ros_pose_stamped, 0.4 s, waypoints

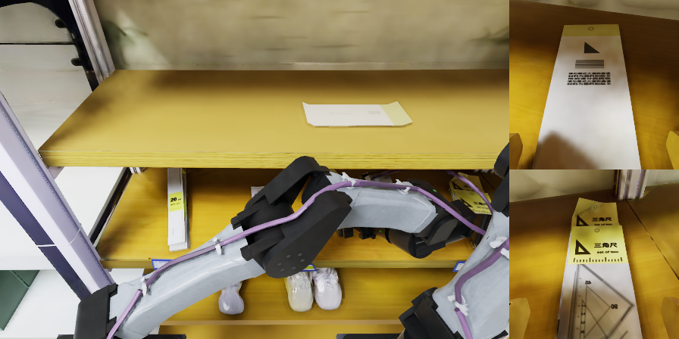R 212 -473 69, 89 -17 -43, -20 -98 -2, 85. L 294 -218 24, 84 25 -49, 29 -96 -1, 92. Camera -155 6 526, 76 1 -65, 0 -100 -1
right_pose: {position: {x: 0.2117, y: -0.4725, z: 0.0686}, orientation: {x: 0.839, y: -0.092, z: 0.534, w: 0.045}}
right_gripper: {position: 0.0847}
left_pose: {position: {x: 0.2935, y: -0.2175, z: 0.0240}, orientation: {x: -0.853, y: -0.123, z: -0.501, w: 0.076}}
left_gripper: {position: 0.0924}

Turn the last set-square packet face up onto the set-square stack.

right_pose: {position: {x: 0.2124, y: -0.4739, z: 0.0730}, orientation: {x: 0.836, y: -0.087, z: 0.540, w: 0.047}}
right_gripper: {position: 0.0850}
left_pose: {position: {x: 0.2915, y: -0.2165, z: 0.0105}, orientation: {x: -0.855, y: -0.119, z: -0.499, w: 0.079}}
left_gripper: {position: 0.0930}
